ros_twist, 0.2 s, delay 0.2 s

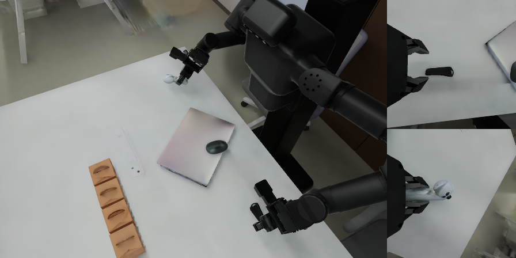R 211 -420 77, 35 -35 -87, -71 -71 -1, 35. L 259 424 92, 0 -21 -98, -100 0 0, 65. Camera 634 575 1100, -27 -53 -81, -89 45 0

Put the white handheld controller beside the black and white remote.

right_twist: {linear: {x: 0.005, y: 0.008, z: 0.002}, angular: {x: 0.01, y: -0.01, z: 0.01}}
right_gripper: {position: 0.000}
left_twist: {linear: {x: 0.000, y: 0.000, z: 0.000}, angular: {x: 0.00, y: 0.00, z: 0.00}}
left_gripper: {position: 0.066}
